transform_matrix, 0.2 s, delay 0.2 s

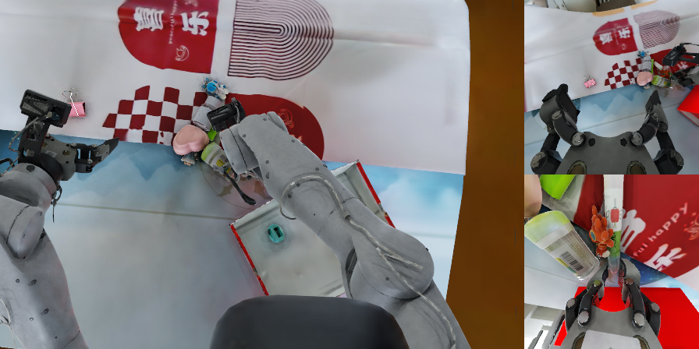R 447 66 15, 3 2 -100, 51 -86 0, 18. L 452 362 225, 77 -19 -61, -25 -97 -2, 121. Camera 189 32 1287, 19 2 -98, 8 -100 0
right matrix: 0.863 0.505 0.027 0.447 0.505 -0.863 0.016 0.066 0.031 -0.001 -1.000 0.015; gripper: 0.018
left matrix: 0.588 -0.250 0.769 0.452 -0.167 -0.968 -0.188 0.362 0.791 -0.018 -0.611 0.225; gripper: 0.121

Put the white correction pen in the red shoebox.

right matrix: 0.863 0.505 0.027 0.447 0.505 -0.863 0.016 0.065 0.031 0.000 -1.000 0.032; gripper: 0.000
